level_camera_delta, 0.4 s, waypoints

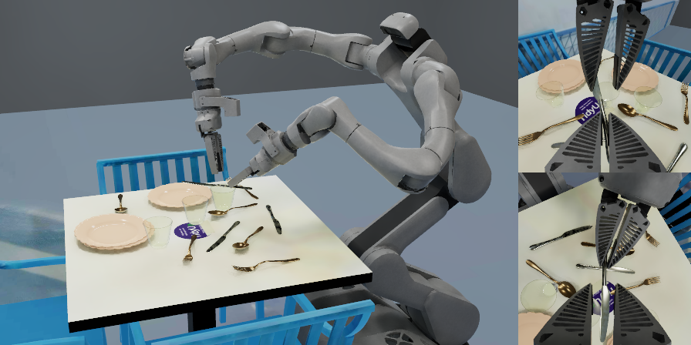R -126 619 1735, 13 97 -22, -26 -18 -95, 38. L -76 656 1710, -66 65 37, 49 -1 87, 10. Camera 822, 0 34 94, 100 0 0

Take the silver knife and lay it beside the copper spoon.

R500498499500500500501 L500499500499500500490
